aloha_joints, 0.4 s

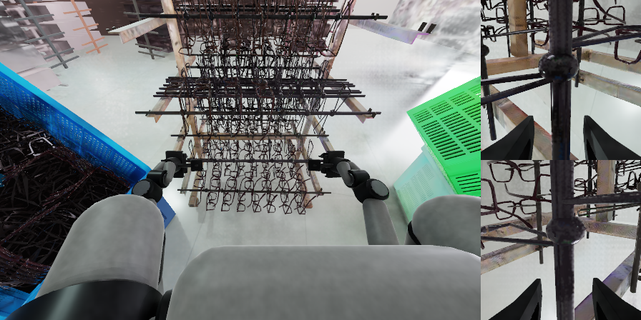R joints 19 19 19 -120 -63 -17 -49, 561 -288 462, 79 14 -59, 60 0 80, 34. L joints 19 20 19 -120 -62 -17 -49, 560 290 461, 79 -14 -60, -60 0 -80, 32. Torso joints 256. Base. Camera 66 60 974, 70 0 -72, 0 -100 0
[0.336, 0.344, 0.332, -2.095, -1.075, -0.290, -0.849, 0.36, 0.338, 0.323, 0.332, -2.103, -1.094, -0.295, -0.855, 0.37, 0.256, 0.000, 0.000, 0.000]

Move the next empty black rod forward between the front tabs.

[0.401, 0.346, 0.379, -2.230, -1.025, -0.290, -0.910, 0.37, 0.402, 0.324, 0.379, -2.230, -1.050, -0.295, -0.912, 0.38, 0.256, 0.000, 0.000, 0.000]
